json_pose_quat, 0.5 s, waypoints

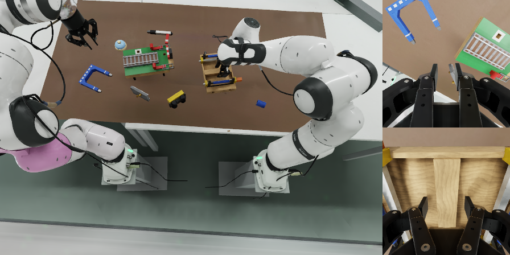R 446 -105 39, -4 25 -97, -98 -19 -1, 59. L 402 470 265, -5 -15 -99, 66 -75 8, 28. Camera -195 18 1042, 30 1 -95, 5 -100 1
{"right": {"position": [0.446, -0.105, 0.039], "rotation": [0.085, -0.766, 0.630, 0.097], "gripper": 0.059}, "left": {"position": [0.402, 0.470, 0.265], "rotation": [0.060, 0.934, 0.350, -0.048], "gripper": 0.028}}

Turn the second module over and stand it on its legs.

{"right": {"position": [0.446, -0.104, 0.039], "gripper": 0.019}, "left": {"rotation": [0.060, 0.933, 0.351, -0.048]}}
